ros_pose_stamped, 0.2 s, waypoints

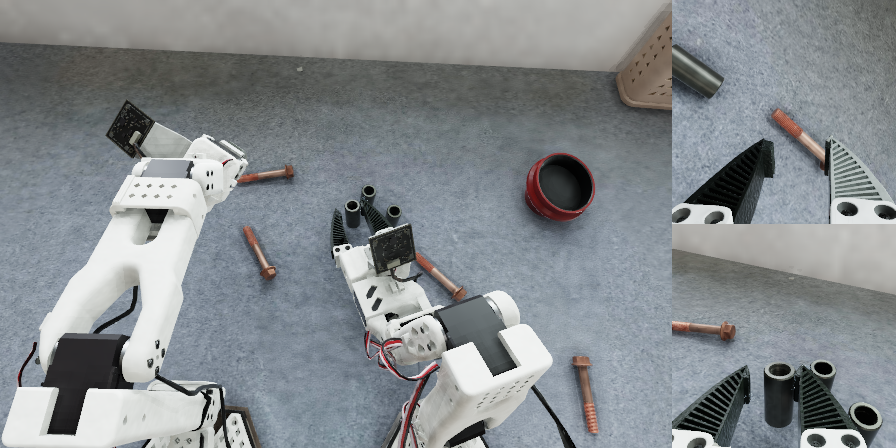R 237 -34 47, 90 34 -26, 36 -93 3, 17. L 276 114 70, 54 0 -84, 72 -53 46, 26. Camera 42 -2 451, 41 -1 -91, 3 -100 2
right_pose: {position: {x: 0.2373, y: -0.0336, z: 0.0468}, orientation: {x: -0.778, y: -0.153, z: -0.600, w: 0.101}}
right_gripper: {position: 0.0173}
left_pose: {position: {x: 0.2755, y: 0.1139, z: 0.0695}, orientation: {x: 0.838, y: 0.468, z: 0.247, w: 0.135}}
left_gripper: {position: 0.0258}

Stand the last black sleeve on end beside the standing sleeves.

right_pose: {position: {x: 0.2385, y: -0.0295, z: 0.0376}, orientation: {x: -0.771, y: -0.152, z: -0.610, w: 0.107}}
right_gripper: {position: 0.0000}
left_pose: {position: {x: 0.2729, y: 0.1307, z: 0.0643}, orientation: {x: 0.815, y: 0.526, z: 0.212, w: 0.122}}
left_gripper: {position: 0.0261}
